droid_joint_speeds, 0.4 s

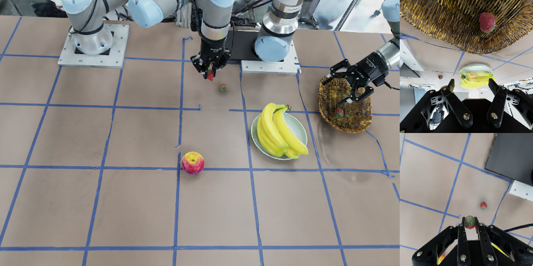R joints 137 -79 111 -122 -90 -152, 252 94 131, 0 1 -100, -34 94 1, 27. L joints -20 -88 -127 -92 62 -31, 322 508 128, 25 -67 -70, 94 35 0, 87. Camera 869 13 802, -49 6 -87, 1 100 6

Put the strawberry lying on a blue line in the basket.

[0.04, 0.55, -0.60, -0.34, 0.52, 0.20, 1.00, 0.00, 0.00, 0.00, 0.00, 0.00, 0.00, 0.00]
